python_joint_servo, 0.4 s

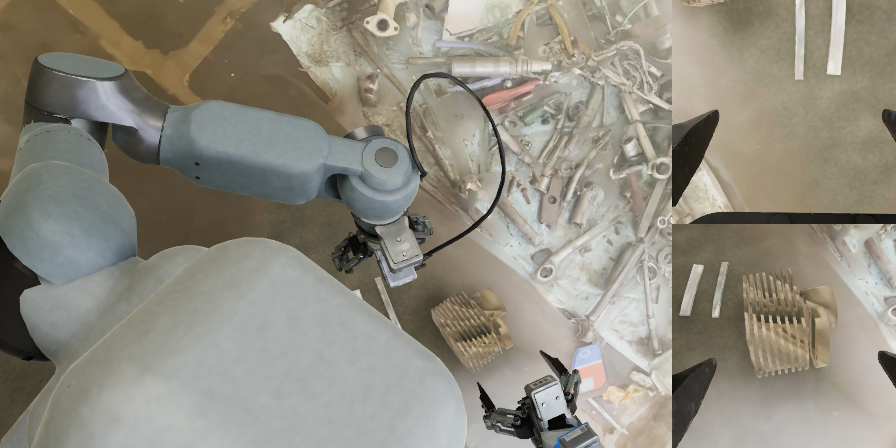R joints -101 34 18 104 11 1 -29, 223 -211 140, 32 61 -73, 89 -46 1, 101. L joints 40 -56 36 -106 39 30 77, 240 29 142, -11 -18 -98, -86 51 0, 100. Camera 78 -5 1373, 13 10 -99, 60 -80 0
right.servo_j([-1.762, 0.587, 0.310, 1.810, 0.198, 0.010, -0.511])
right.gripper.move(0.101)
left.servo_j([0.692, -0.974, 0.631, -1.848, 0.677, 0.525, 1.344])
left.gripper.move(0.100)

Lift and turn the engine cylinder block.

right.servo_j([-1.695, 0.591, 0.252, 1.797, 0.149, -0.007, -0.559])
left.servo_j([0.674, -0.966, 0.655, -1.849, 0.654, 0.536, 1.327])
left.gripper.move(0.101)
